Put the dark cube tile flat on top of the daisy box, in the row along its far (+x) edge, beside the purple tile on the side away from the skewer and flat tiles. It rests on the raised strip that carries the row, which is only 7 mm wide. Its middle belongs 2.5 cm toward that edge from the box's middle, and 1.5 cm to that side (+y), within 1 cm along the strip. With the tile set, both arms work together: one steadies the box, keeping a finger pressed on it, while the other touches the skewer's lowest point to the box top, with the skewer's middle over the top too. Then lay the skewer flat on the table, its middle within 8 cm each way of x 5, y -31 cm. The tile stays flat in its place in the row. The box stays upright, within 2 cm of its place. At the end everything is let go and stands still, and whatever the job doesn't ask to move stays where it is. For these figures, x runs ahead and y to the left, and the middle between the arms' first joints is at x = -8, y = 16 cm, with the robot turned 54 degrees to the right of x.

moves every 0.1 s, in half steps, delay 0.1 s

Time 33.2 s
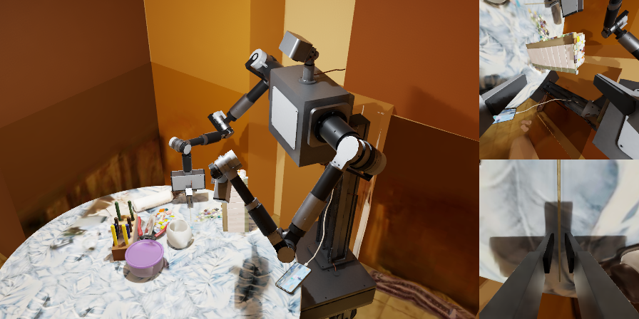C534 R441846666499600501401499486018e484793741 L492764593514571569514430570081e539773515

hold
hold
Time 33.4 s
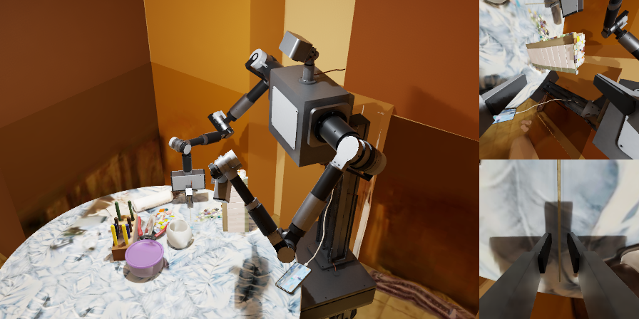C534 R441846666499600501401499486018e484793741 L492764593514571569514430570081e539773515

hold
R500488500
R500476500
R497462501498500499510
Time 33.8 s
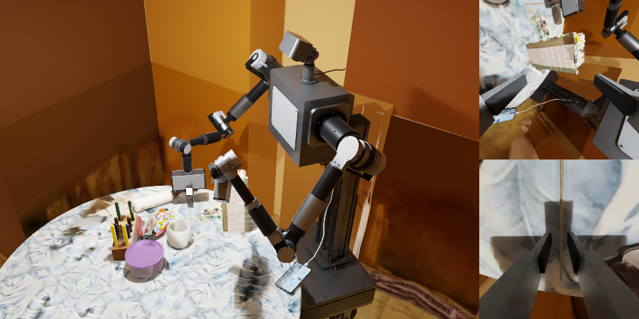C534 R442846666500600502401500486018e484793740 L492764593514571569514430570081e539773515

R494450504498500499510
R492446505500500500519
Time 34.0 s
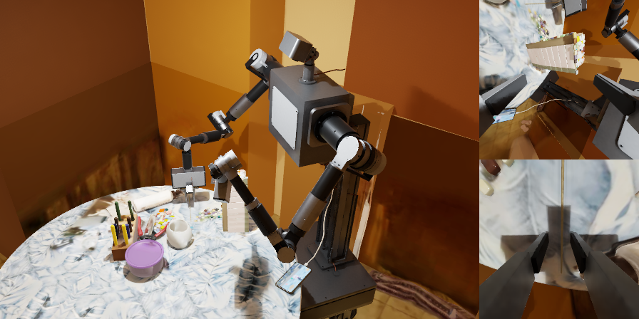C534 R442840667500600501401501486028e482792740 L492764593514571569514430570081e539773515

R489444507499500502517
R489444507499500502521
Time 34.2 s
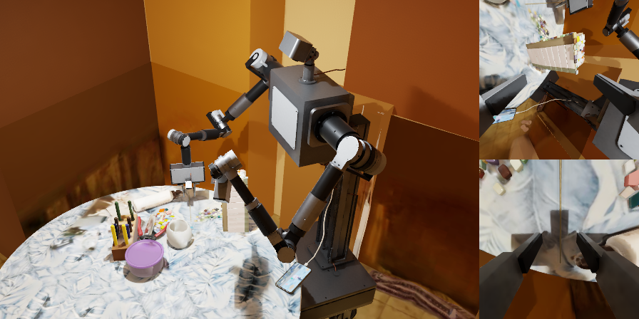C534 R441834667500600501401500485045e480791740 L492764593514571569514430570081e539773515

R491444507500502500517
R492450505500502500515
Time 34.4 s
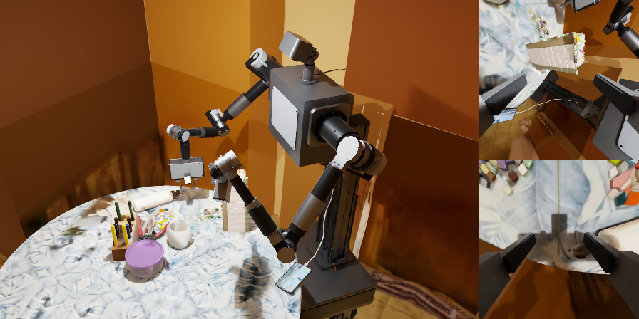C534 R441830668500600501401500486060e479790739 L492764593514571569514430570081e539773515

R492458505499500502512
R494468504499500502510
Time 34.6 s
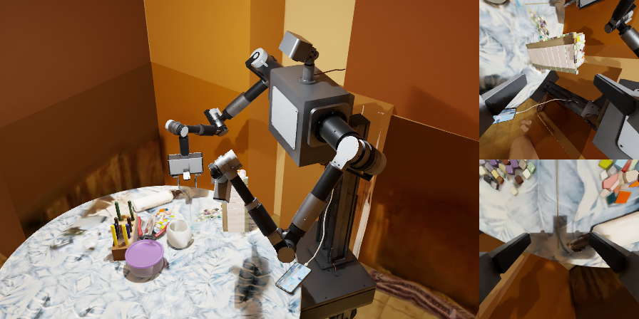C534 R440824669500600501401500486073e477789738 L492764593514571569514430570081e539773515

R495474502500500500507
R497482501
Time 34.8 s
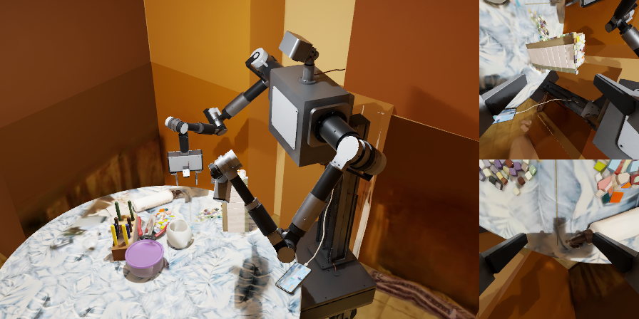C534 R439822669500600501401500486079e476788738 L492764593514571569514430570081e539773515

R497488501
R497496501
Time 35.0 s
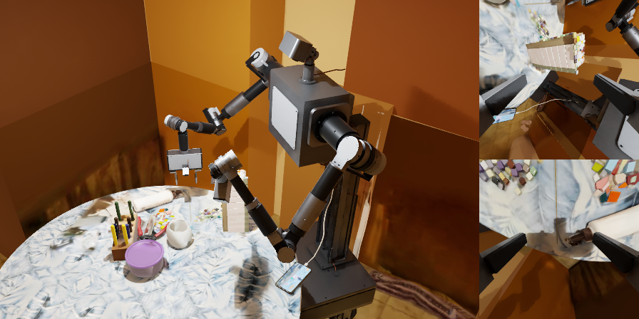C534 R439820670500600501401500486080e475787738 L492764593514571569514430570081e539773515

hold
hold
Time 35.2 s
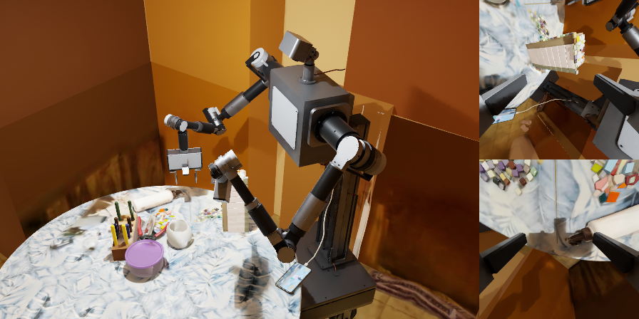C534 R439820669500600501401500486080e475787738 L492764593514571569514430570081e539773515

hold
hold
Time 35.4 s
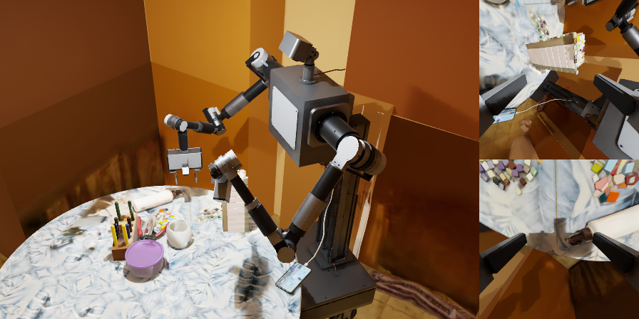C534 R439820669500600501401500486080e475787738 L492764593514571569514430570081e539773515

hold
hold
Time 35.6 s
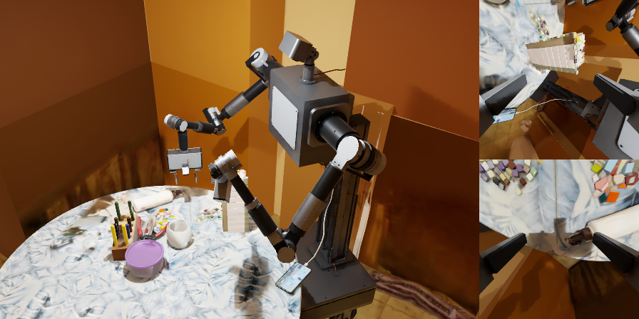C534 R439820669500600501401500486080e475787738 L492764593514571569514430570081e539773515

hold
hold
